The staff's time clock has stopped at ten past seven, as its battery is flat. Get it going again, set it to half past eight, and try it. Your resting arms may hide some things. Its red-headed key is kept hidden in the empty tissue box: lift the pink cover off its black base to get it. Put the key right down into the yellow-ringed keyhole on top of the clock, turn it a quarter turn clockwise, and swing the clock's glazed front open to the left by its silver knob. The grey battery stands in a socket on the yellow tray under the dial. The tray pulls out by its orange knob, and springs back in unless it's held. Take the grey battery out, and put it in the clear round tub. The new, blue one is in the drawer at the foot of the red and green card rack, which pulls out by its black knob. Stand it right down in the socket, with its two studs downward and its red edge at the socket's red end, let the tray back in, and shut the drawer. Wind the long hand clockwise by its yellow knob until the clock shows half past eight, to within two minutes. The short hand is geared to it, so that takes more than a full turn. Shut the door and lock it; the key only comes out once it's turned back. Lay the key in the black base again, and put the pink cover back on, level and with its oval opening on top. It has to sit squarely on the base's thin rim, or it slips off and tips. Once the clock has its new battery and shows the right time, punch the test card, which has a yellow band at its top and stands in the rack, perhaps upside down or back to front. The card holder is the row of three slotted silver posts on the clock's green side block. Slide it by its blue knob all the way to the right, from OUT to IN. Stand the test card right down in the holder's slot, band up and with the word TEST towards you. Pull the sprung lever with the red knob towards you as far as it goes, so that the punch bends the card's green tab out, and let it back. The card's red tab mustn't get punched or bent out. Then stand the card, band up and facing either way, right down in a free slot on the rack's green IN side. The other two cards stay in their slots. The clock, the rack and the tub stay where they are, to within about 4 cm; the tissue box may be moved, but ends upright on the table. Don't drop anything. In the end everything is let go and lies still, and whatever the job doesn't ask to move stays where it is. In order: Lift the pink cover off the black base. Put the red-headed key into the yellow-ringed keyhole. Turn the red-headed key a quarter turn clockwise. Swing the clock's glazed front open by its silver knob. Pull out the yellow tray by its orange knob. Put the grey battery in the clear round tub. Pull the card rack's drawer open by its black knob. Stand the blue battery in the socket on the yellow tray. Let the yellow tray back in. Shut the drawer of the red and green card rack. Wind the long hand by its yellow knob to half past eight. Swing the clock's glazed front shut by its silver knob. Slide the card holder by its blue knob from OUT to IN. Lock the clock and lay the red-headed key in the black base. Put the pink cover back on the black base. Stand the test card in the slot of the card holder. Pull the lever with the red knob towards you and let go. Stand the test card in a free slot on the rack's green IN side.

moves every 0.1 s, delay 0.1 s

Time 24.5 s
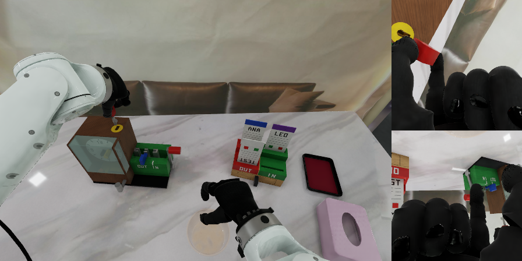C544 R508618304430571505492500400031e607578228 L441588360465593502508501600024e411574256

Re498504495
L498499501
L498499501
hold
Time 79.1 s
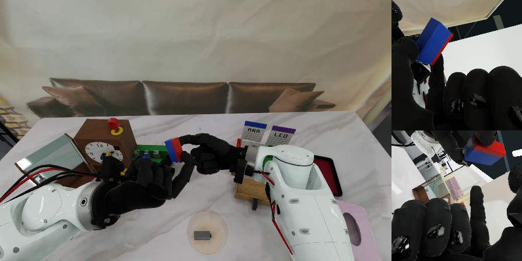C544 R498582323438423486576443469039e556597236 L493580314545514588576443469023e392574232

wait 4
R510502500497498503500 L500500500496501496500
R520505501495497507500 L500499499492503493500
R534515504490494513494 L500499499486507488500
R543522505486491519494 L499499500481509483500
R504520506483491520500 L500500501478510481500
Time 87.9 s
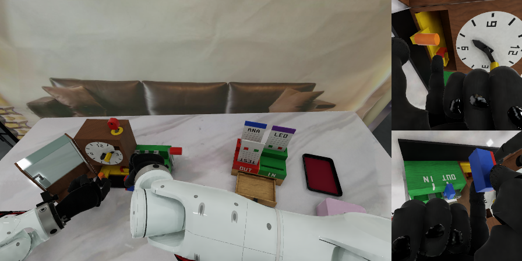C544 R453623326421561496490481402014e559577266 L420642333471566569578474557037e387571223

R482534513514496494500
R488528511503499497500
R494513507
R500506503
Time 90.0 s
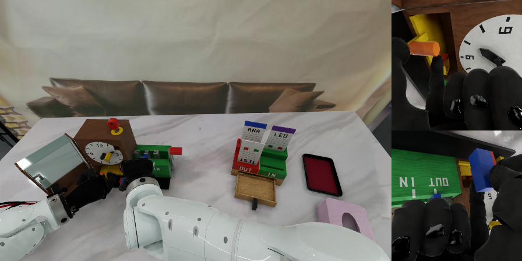C544 R446635332425566503495499400014e546579263 L420646341471566570578474557037e393575229

L501502507
L500501504499500499472
L500500501499500499472
L499500500500499500492
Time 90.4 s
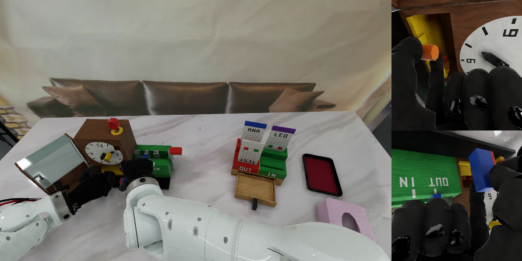C544 R446635332425566503495499400014e546579263 L421646343471566569578474557016e394576231

hold
hold
hold
L499499500500500500505
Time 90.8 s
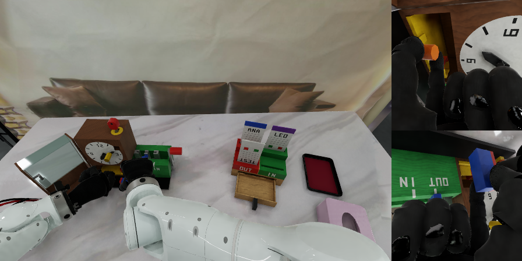C544 R446635332425566503495499400014e546579263 L421646343471566569578474557016e394576231

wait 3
L499500493
L498500485
R492500502506500502500 L498500477
R484499503511500505500 L498500473
R480501500511500506500 L498500471
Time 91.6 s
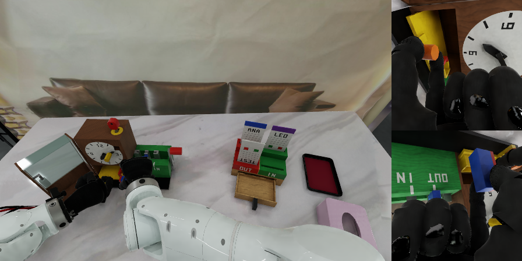C544 R443634333423563509495508400014e542580261 L420646335471566569578474557015e391574226

R481502501511500506500 L498501471
R488502501506500503500 L498501474
R496503500 L498501477
L498501487
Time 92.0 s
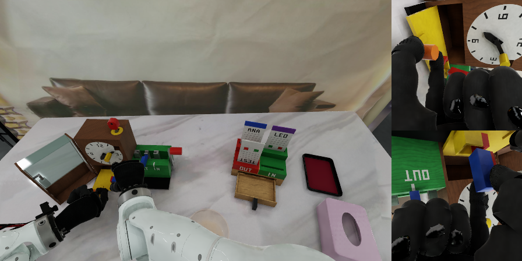C544 R439634333420558514495517402014e534581257 L420646326471566569578474557015e387571221

L499501495
hold
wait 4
R499503502
R499506504499500500500
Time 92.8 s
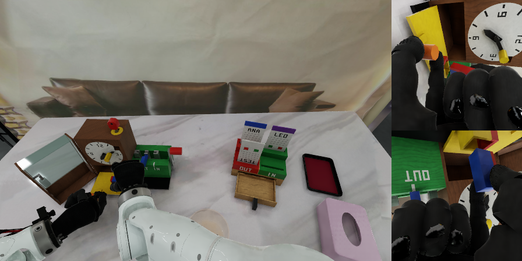C544 R438635333420558514495517402014e534581257 L420646324471566569578474557015e386570219

R500508503
R500508501
R501506498
R503504495
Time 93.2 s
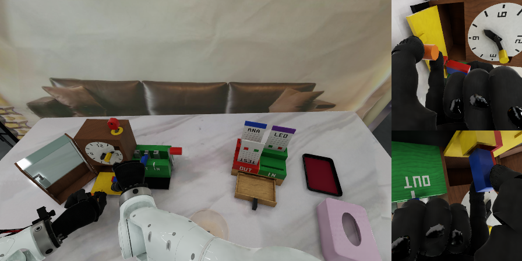C544 R438637334420558514495516401014e531580256 L420646324471566569578474557015e386570219

R502503498496500498500
R500504501492500496500
R498502504489501494500
R498502504489501494500
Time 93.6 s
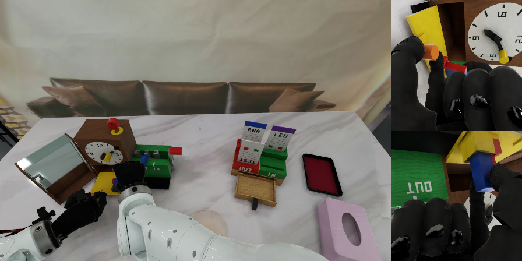C544 R438639334423563508495506400014e531579258 L420646323471566569578474557015e386570219

R499504503492500496500
R499505502496500498500
R500504501
R500505501
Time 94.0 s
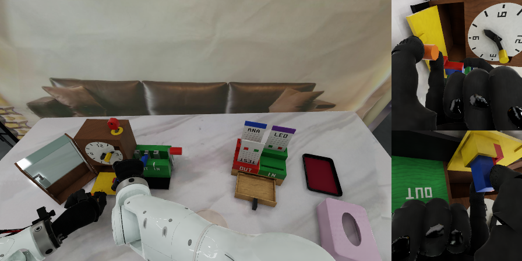C544 R438640335425567503495499400014e530577259 L420646323471566569578474557015e386570219

R500507501
R500507500
R501504500
R501502500
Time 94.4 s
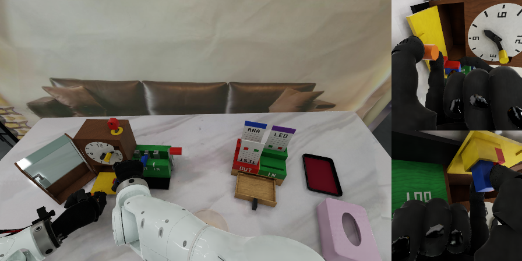C544 R437642335425567503495499400014e527576258 L420646324471566569578474557015e386570219

R502502500
R502502500
R501502499
R501502499
R501502500
R501502500
R502502500
R502502499
